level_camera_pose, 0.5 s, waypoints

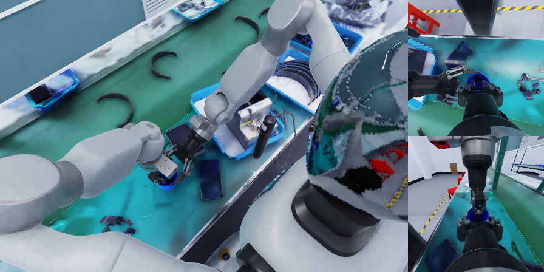R -129 879 381, -62 53 -58, -68 0 73, 73. L -124 892 381, 10 99 10, -63 14 -76, 29. Camera 964, 0 85 53, 100 0 0
R468720345438553442432500573073 L469723345510599510437514424029

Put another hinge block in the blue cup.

R468720345438553442432500573060 L462708335509599508420512441027
